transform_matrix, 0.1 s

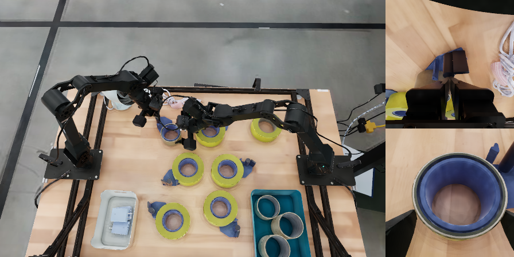R 131 93 43, -4 69 -72, 100 6 1, 79. L 197 181 62, -17 -41 -89, 92 -39 1, 0. Camera -305 20 1040, 42 1 -91, 2 -100 0
right matrix: -0.051 0.998 -0.040 0.131 0.718 0.065 0.693 0.093 0.694 0.006 -0.720 0.043; gripper: 0.079
left matrix: 0.356 0.920 -0.166 0.197 0.821 -0.392 -0.414 0.181 -0.446 0.012 -0.895 0.062; gripper: 0.000

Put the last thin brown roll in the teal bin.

right matrix: -0.050 0.998 -0.040 0.131 0.715 0.064 0.696 0.093 0.697 0.006 -0.717 0.044; gripper: 0.075
left matrix: 0.354 0.920 -0.170 0.196 0.832 -0.393 -0.392 0.184 -0.427 -0.002 -0.904 0.058
